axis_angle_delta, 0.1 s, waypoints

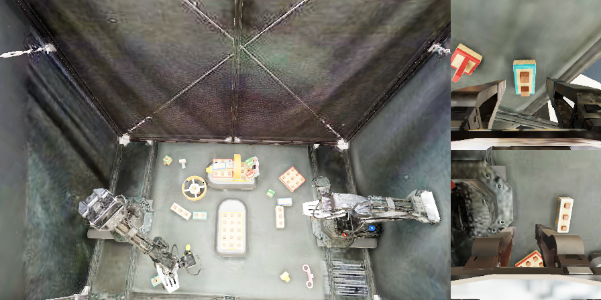R 1 -333 201, -1 0 -100, 0 100 0, 27. L -234 283 43, -18 28 -94, -87 -49 2, 52. Camera -219 19 1228, 44 2 -90, 3 -100 0

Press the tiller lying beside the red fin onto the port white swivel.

right position: -0.1 0.1 0.0; rotation: -0.11 -0.99 -0.07 0.2; gripper: 2.6
left position: 0.0 0.4 -1.8; rotation: 0.24 -0.56 0.79 1.6; gripper: 5.3
